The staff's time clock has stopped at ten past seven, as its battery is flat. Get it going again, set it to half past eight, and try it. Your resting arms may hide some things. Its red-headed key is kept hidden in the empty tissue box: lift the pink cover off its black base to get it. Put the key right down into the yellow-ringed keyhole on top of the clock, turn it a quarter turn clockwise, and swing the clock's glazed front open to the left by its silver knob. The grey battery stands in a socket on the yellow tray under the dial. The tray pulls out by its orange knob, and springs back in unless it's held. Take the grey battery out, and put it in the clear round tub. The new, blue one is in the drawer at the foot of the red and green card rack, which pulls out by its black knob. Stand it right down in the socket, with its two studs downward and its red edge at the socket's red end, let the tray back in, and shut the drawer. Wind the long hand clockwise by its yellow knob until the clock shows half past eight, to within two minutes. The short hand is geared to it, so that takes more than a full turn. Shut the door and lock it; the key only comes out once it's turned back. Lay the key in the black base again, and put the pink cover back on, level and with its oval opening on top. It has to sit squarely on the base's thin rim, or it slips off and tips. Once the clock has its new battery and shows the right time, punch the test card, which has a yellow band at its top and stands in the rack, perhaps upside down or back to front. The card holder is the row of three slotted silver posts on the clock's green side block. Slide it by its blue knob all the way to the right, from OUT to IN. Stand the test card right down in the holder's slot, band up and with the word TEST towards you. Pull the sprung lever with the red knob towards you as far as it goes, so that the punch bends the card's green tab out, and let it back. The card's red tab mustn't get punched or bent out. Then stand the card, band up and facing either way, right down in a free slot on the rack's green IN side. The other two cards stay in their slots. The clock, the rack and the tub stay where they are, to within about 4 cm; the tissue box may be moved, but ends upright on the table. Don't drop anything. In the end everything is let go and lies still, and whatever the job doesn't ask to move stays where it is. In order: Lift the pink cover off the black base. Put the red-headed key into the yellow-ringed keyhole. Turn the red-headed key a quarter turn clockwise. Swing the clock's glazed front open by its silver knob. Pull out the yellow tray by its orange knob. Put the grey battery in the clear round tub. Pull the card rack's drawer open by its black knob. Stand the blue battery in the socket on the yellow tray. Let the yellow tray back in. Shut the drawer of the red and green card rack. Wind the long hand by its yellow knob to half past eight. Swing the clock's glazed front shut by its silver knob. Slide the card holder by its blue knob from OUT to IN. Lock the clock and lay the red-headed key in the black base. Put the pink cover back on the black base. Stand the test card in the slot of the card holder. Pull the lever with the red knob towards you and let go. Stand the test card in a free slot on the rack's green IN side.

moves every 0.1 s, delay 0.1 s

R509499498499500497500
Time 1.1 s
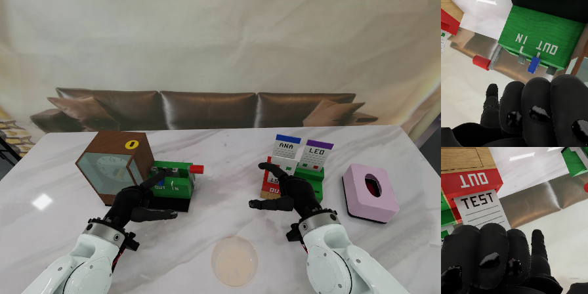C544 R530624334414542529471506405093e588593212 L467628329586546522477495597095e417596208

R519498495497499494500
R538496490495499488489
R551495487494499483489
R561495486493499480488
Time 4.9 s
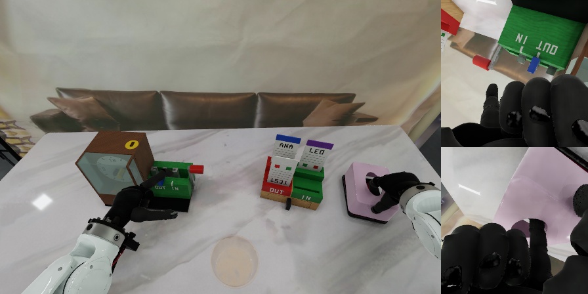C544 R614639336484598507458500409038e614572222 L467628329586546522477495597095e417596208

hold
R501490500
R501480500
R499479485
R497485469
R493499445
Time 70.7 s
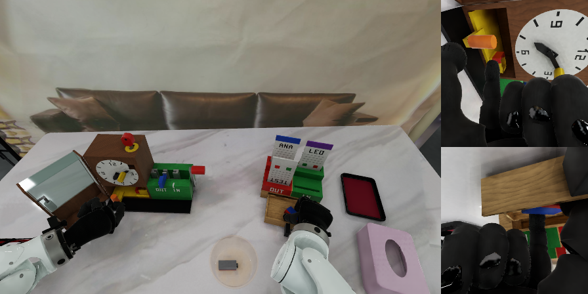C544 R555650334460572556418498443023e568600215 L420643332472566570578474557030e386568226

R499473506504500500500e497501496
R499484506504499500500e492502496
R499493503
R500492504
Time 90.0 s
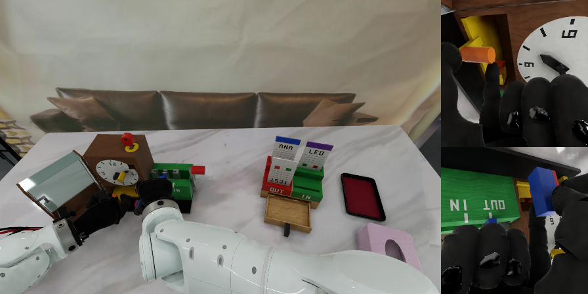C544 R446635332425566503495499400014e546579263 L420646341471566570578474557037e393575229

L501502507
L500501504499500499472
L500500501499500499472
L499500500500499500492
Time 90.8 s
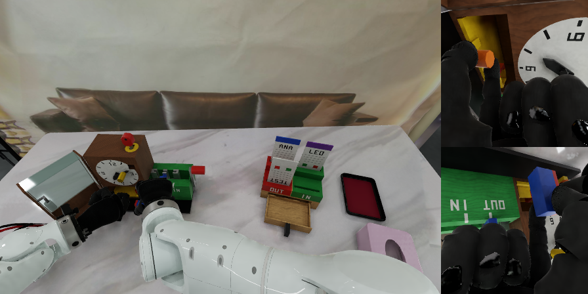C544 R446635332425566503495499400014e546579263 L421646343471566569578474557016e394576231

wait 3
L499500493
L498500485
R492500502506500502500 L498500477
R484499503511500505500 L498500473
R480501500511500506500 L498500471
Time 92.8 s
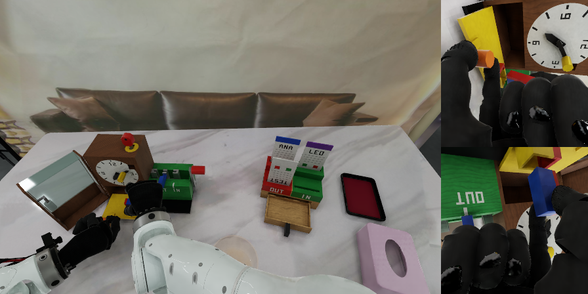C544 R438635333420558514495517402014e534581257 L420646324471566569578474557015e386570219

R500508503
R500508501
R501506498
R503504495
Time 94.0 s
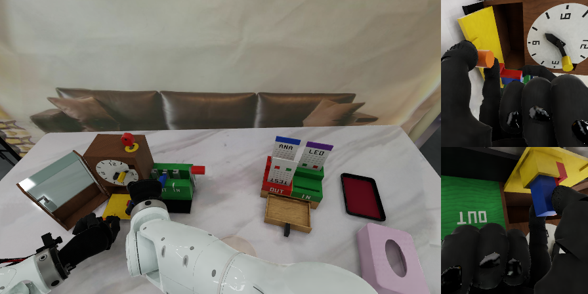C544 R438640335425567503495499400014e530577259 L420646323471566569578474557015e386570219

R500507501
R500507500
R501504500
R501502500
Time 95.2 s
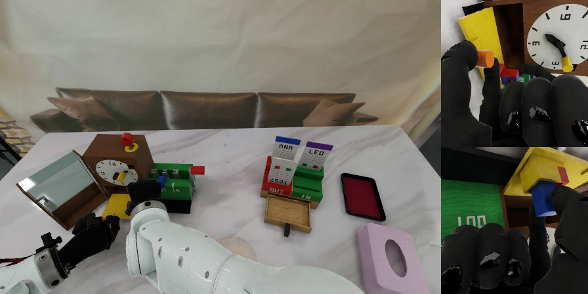C544 R437642335425566503495499400014e527576258 L420646324471566569578474557015e386570219

R501502499
R501502500
R501502500
R501502499
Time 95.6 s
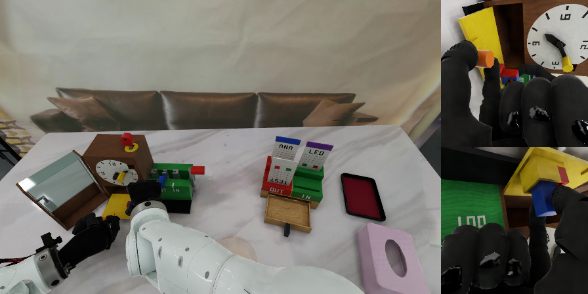C544 R437642335425566503495499400014e527576258 L420646324471566569578474557015e386570219

R501502499
R501502499499500499524
R501502499499500499524
R501500500500500500512
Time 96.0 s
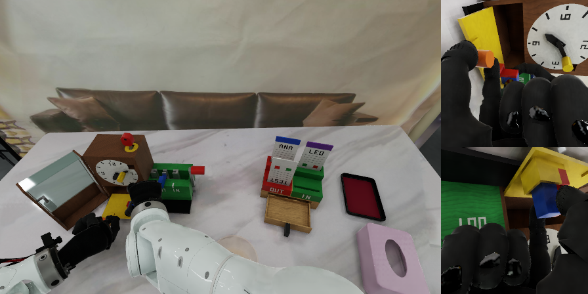C544 R437642335426567503495499400025e527576258 L420646324471566569578474557015e386570219

hold
hold
hold
hold
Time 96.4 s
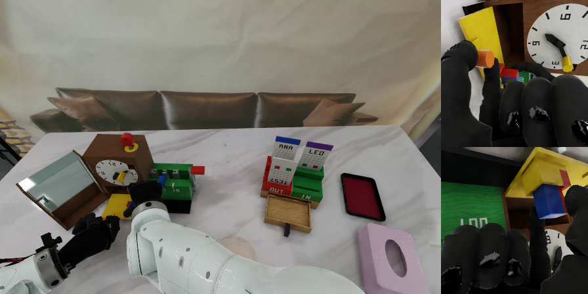C544 R438642335426567503495499400031e530577259 L420646324471566569578474557015e386570219

R507493499
R515487498
R525482491
R530478482
R541482479504494495496 L500500508
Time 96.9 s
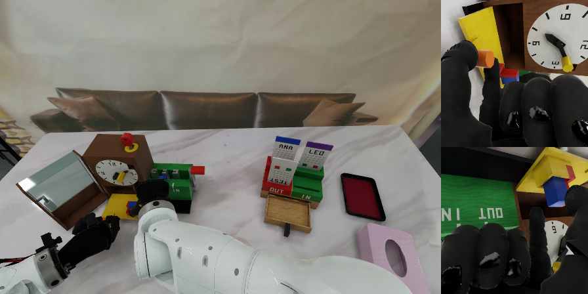C544 R447636331426567504493498400031e546578263 L420646324471566569578474557015e386570220

R551486480508490489500 L500500516
R565492484510488483492 L500499524
R571494484511485480493 L500499528
R574495486511485477490 L500499530
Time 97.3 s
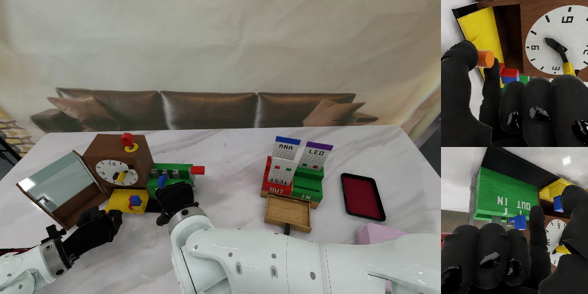C544 R467633324439579502508509401024e568573268 L420646330472566569578474556015e388572223

R576495487510486476493 L500499531
R574496487508487477492 L500499528
R576499487507488476495e546456495 L500499524
R575503486505489476491e540461490 L499499514500499500521
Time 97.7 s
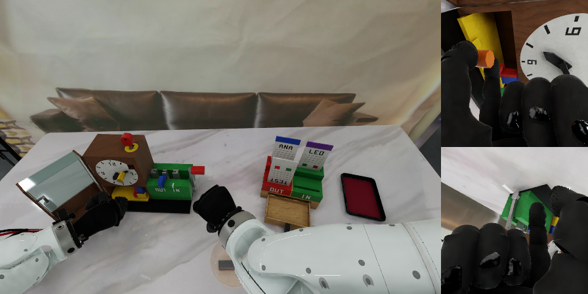C544 R501632318471596505535515408008e591553270 L420646341472566569578474556015e393575229

R575507486504490477494 L499499506500499500521
R573514487504492477500 L499495491500500500510
R572521487503493476500 L501490481
R562532488502494480500 L503483476498505507500
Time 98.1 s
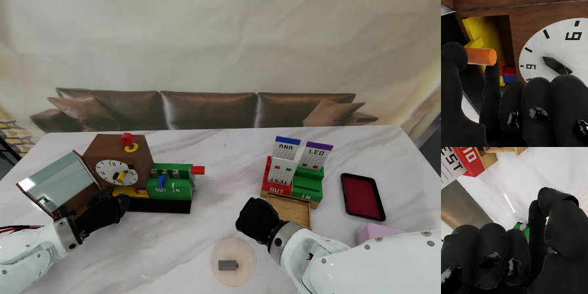C544 R530638312503600509551506414000e602543266 L420645338471567569578475557029e391573229

R553540490502496483500e505507493 L507477476496510514500
R536537493501498490500e503517493 L512470487494517522500
R523532493499500496500 L515469497491522528500
R510517498 L518462506492523529500
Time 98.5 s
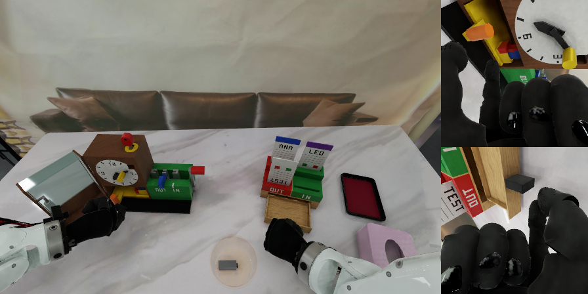C544 R545652309517598511555500416000e604544264 L423639330466566567592508539029e384563227

R504506500 L519459508493522528500
L520461508493522527500
L521463509494522526500
Re504504495 L521467509497516518500
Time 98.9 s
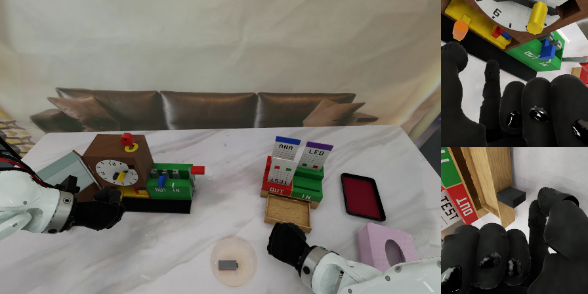C544 R546653309518598511554500416000e605546264 L428628331461560569586550505029e382556234

Re505505494 L521471508499510510500
R502501500 L513483505500505504500
L509491504
L504496502
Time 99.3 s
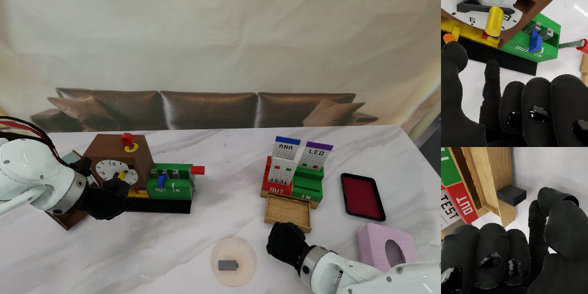C544 R546653309518598511554500416000e605546263 L432621332461558572582558498029e384554240

L504497501
L504497501
L504498501
L502498501
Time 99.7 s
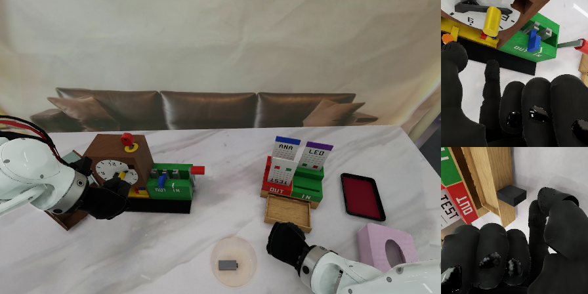C544 R545653309518598511555500416000e606546263 L433621332462558572582558497029e384554240

hold
hold
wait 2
R501500507 L501500508
R503500514 L501500515
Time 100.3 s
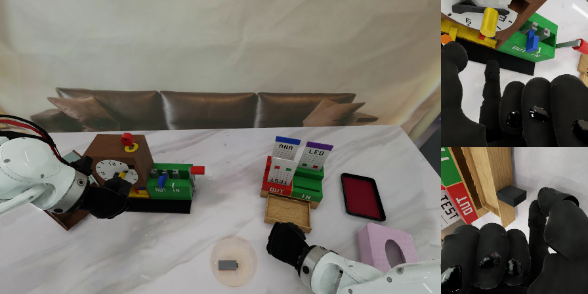C544 R546653310518598511554500416000e606547262 L433620333462558572582557497029e384554241

R504499522 L501500519
R504499525 L501500519
R505498529 L501500517
R506498531 L501500515e507495514
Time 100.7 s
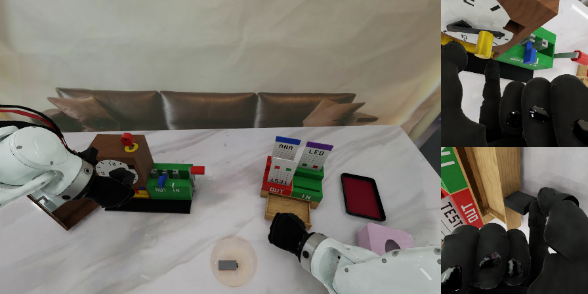C544 R548654319518598510554499416000e605547263 L434620341462558572582557497029e387555246

R506497529 L501501509499500500476e503492510
R505497525 L499499504500500501476
R503498521 L499499501500500501494
R501498513
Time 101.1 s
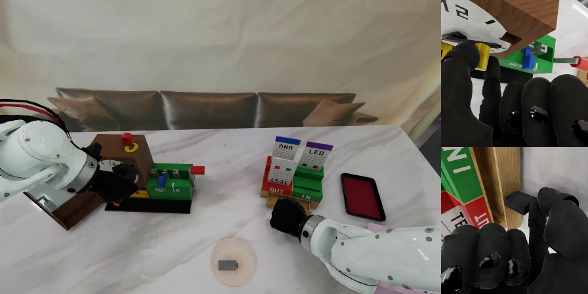C544 R551654327518598511554499416000e603547264 L434620343462558572582557497013e389554248

R500498510
R500499509
R501499510
R500499509
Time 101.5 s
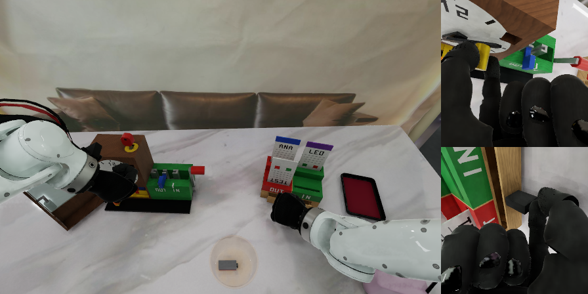C544 R552653332518598511554499416000e602547265 L434620343462558572582557497013e389554249

R500499508 Le499494502
R500499508 Le498493502
R500499508
R500499506
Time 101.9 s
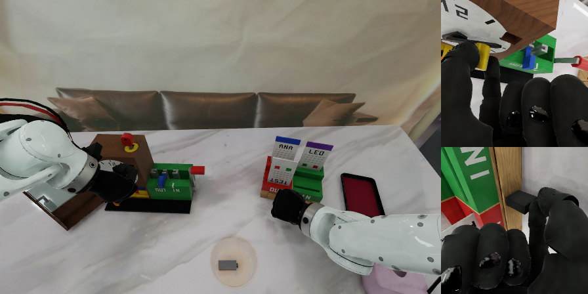C544 R552653334518598511554499416000e602547266 L434620343462558572582558496013e388552249

R499499503
R499499502
R499499502
R498499502
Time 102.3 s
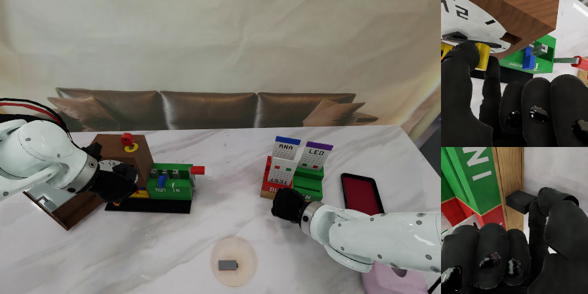C544 R553654335518598511554499416000e601547266 L434620343462558572582558496013e388552249

R499499502
hold
hold
hold
R497494494 L502506501
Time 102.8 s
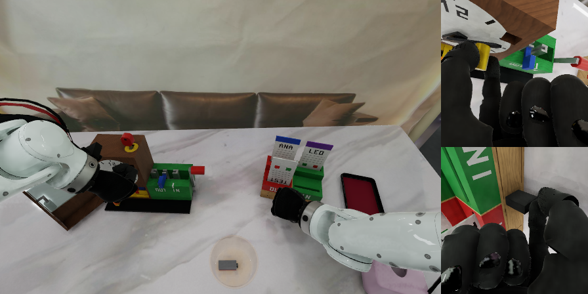C544 R552654335518598511554500416000e602547266 L434620343462558572582558496013e389552249

R496489488 L503512501
R496481481500500501514 L502516500
R498476477499500500507 L500517500
R500465476499500500515 L495517500
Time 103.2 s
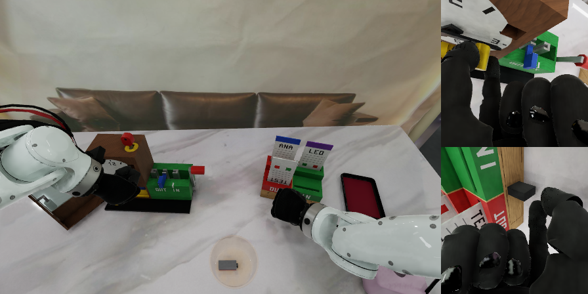C544 R551647329518598511554500416006e606542263 L435625343462558572582557497013e389554250

R501456477500500501512 L492517500
R503453478500500501513 L489515500
R503455478500500500508 L486513500
R502465484 L484509500
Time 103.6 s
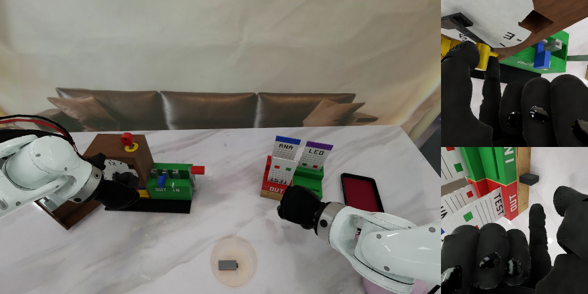C544 R552632322518598512554500416019e614534256 L432629343463558572582557496013e390555249

R500475488 L482506500
R501488493 L481502500
R500497496 L480498500
R500501497 L483494500e494490498
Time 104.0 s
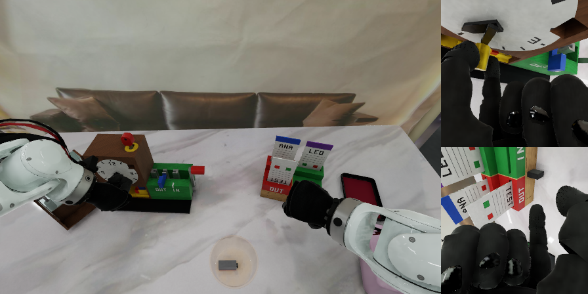C544 R552623319517598512554501416021e618529250 L426631343462558572582557497013e389555249

R500501497 L486491500e494489498
R500501497 L488489500
R500501497 L491487500
L494485500
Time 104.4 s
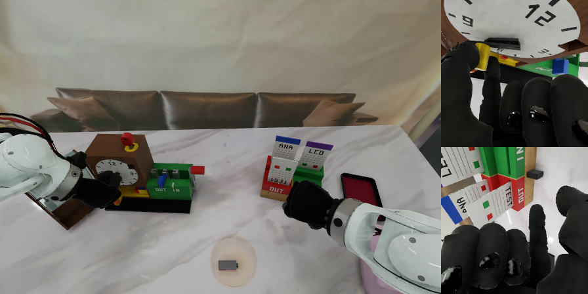C544 R552623318517598512554501416021e618529250 L421627343462558572582558497013e387551248

L496484500
L500484500
L503484500
L506485499
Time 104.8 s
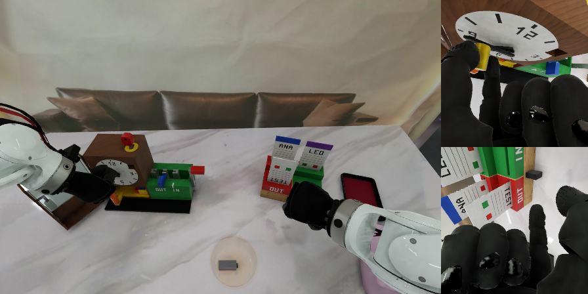C544 R552623318517598512554500416021e618529250 L420621343462558572582558497013e386549247

L509487499
L511490499
L513492499
L515495499
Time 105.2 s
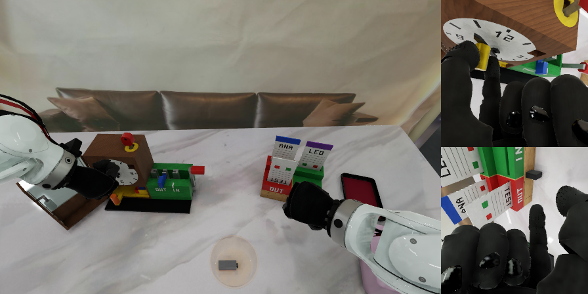C544 R552623318518598512554500416021e618529250 L424617343462558572582558497013e386548247

L517497499
L518501499
L519504499
L518509499
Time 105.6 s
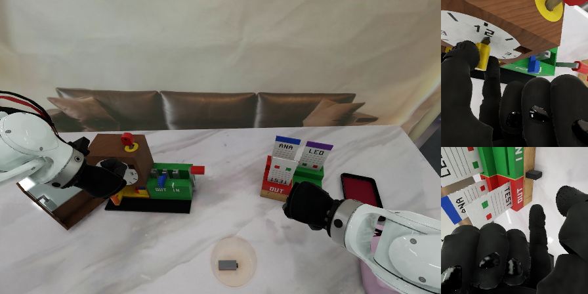C544 R552623318518598512554500416021e618529250 L430617343461558572581558497013e387549248

L516512499
L512515498
L508517498
L504518499
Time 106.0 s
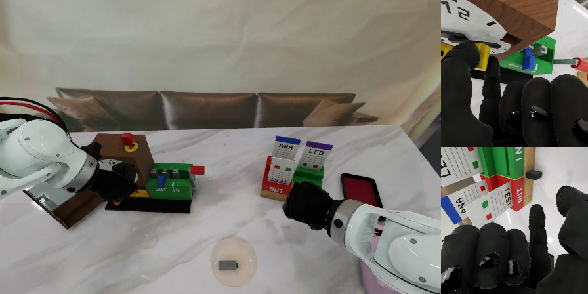C544 R552623318518598512554500416021e618529250 L434621343462558572582557497013e388551250

L501519499
L496518499
L493517499
L489515499
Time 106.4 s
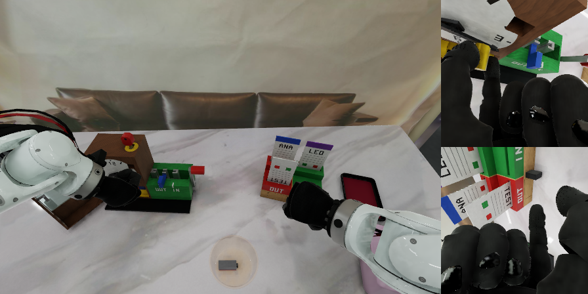C544 R552623318518598512554500416021e618529250 L434626343463558572582557497013e389553250

L486513499
L483510500
L481508500
L486504499
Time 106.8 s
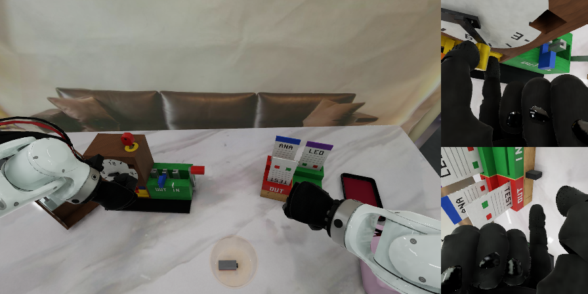C544 R552623318518598512554500416021e618529250 L431630343463558573582557496013e390554250

L491501499
L496500499
L498500499
hold
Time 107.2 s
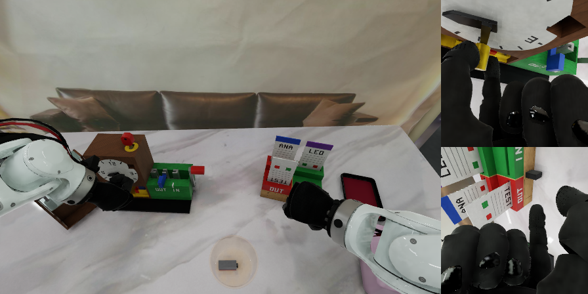C544 R552623318518598512554500416021e618529250 L428631343462558572582558497013e389554249

hold
hold
hold
hold
hold
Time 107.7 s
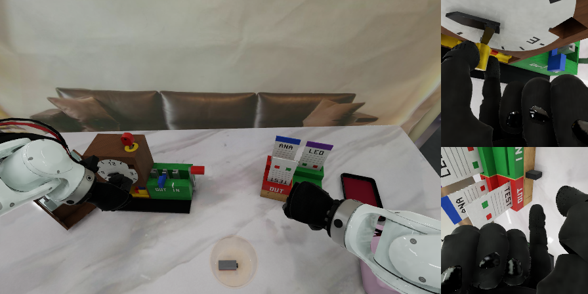C544 R552623318518598512554500416021e618529250 L427631343462558572582558497013e389554249

hold
hold
hold
L501501500500500500523
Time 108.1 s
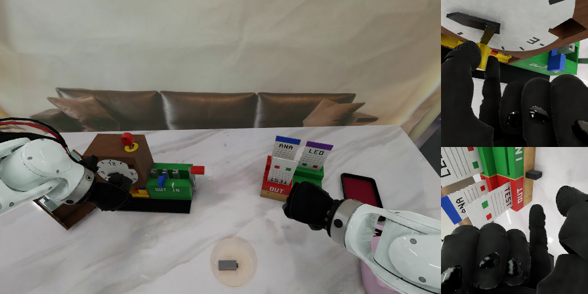C544 R552623318518598512554500416021e618529250 L427631343462558572582558497012e389554249

L501501500500500500523
L500501499500500500512
hold
L500502499
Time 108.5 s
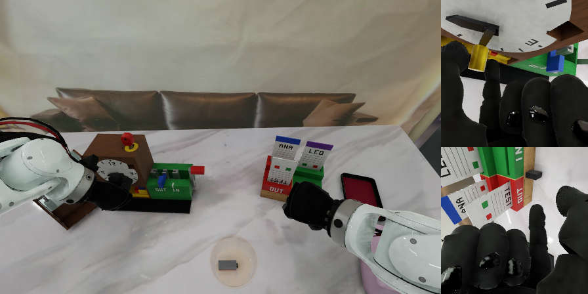C544 R552623318518598512554500416021e618529250 L427631343462558572582558497027e389554249

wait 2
L499501489
L499501479
L487499466498494495500
L476497460496487491500
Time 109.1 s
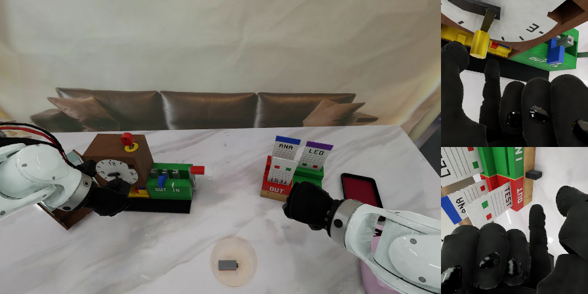C544 R552623318518598512554500416021e618529250 L428631338462559572583556498027e386552245

L456494460494479486500
L447492462493474481500
L439491464493471480500
L440492463492471481500
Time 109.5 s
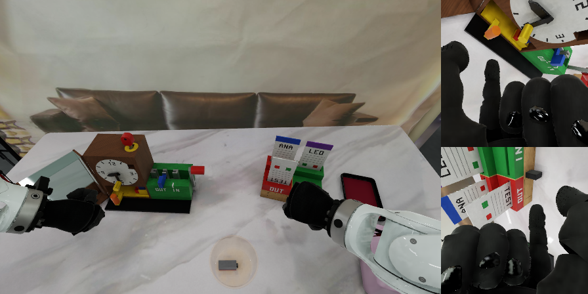C544 R552623318518598512554500416021e618529250 L413627323460574554591534522027e377545229

L439493464491471481500
L439493465492471481500
L437494466492471481500
L437495466491472480500
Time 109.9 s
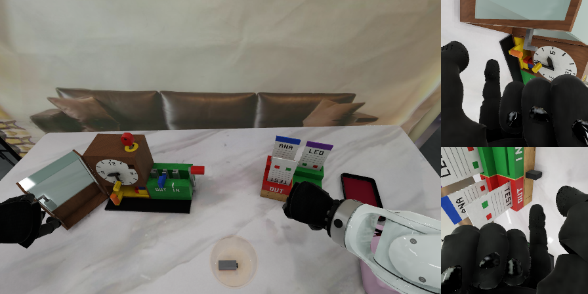C544 R552623318518598512554500416021e618529250 L391623310469591529582510557028e374535217

L436499476492471480500
L435503485492471481500
L450513508491472480500
L464520530492472479500
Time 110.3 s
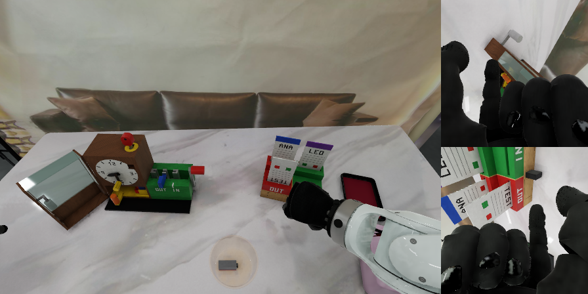C544 R552623318518598512554500416021e618529250 L364623303494600506547497588028e374536216

L490524549493472478500
L504525557494472479500
L518524559495478481500
L522522557496482484500
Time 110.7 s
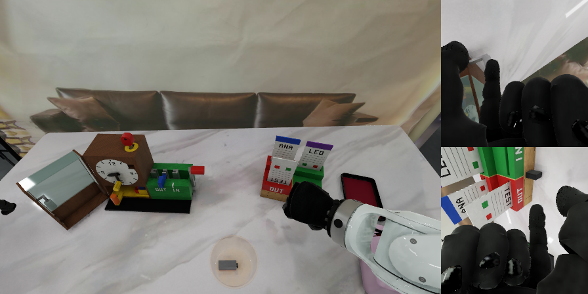C544 R552623318518598512554500416021e618529250 L361633322522597499509499600028e379551229

L521515546499490491500e526531534
L518509533501498497500e523521527
L509504517
L505500507
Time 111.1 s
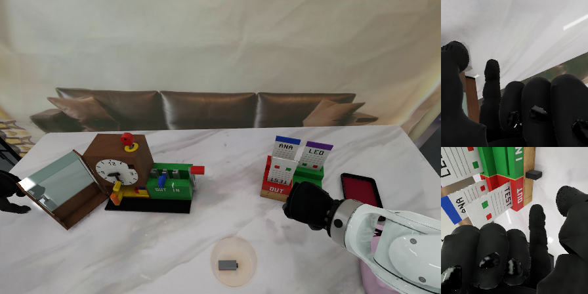C544 R552623318518598512554500416021e618529250 L367638335529596500501499600028e387560240

L501499502
hold
hold
hold
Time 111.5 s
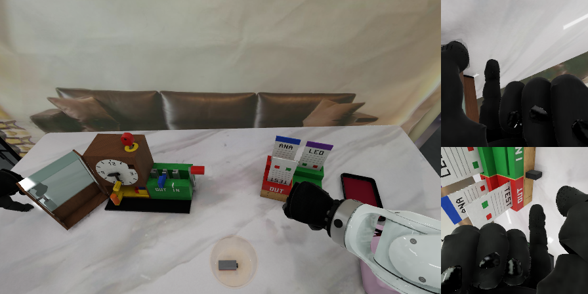C544 R552623318518598512554500416021e618529250 L367638336530595501500499600028e388561241

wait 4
L506504500
L511508501
L510507499
L508506499
